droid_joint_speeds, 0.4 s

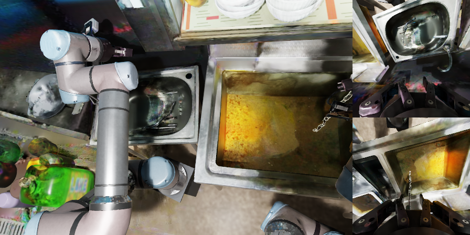R joints 82 -126 112 -102 -85 -7, 357 -194 323, 45 3 -89, -3 100 2, 50. L joints 116 -117 111 -113 -103 15, 341 549 321, 53 0 -85, -12 99 -7, 55. Camera 0 1 1023, 23 33 -91, 41 -89 -22

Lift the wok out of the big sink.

[0.14, -0.01, 0.00, 0.03, -0.03, 0.12, 0.42, 0.18, -0.05, 0.10, -0.08, -0.10, -0.04, 0.38]
